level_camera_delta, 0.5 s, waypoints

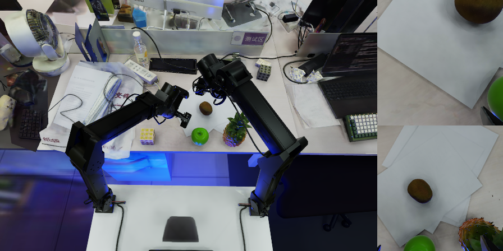R 121 649 474, 13 86 49, 97 -1 -23, 87. L -39 805 469, 28 88 37, 83 -3 -56, 87. Camera 911, 2 89 46, 100 -2 0

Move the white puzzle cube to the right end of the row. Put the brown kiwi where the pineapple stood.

R610540600519503495501 L586510550509549494501
